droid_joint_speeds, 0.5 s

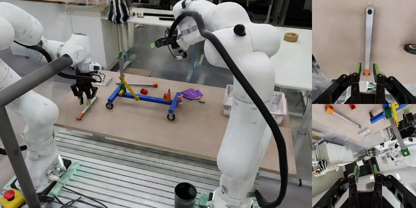R joints 69 5 -37 -111 73 139 105, 545 57 296, 19 84 -51, -91 35 23, 37. L joints -18 -29 11 -161 4 123 -10, 300 361 50, -17 -1 -99, 3 -100 1, 31. Camera -731 -326 829, 80 24 -55, 29 -96 0

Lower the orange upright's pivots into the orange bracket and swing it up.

[0.00, 0.00, 0.00, 0.00, 0.00, 0.00, 0.00, 0.55, -0.01, 0.09, 0.01, -0.05, 0.00, 0.14, 0.01, 0.63]
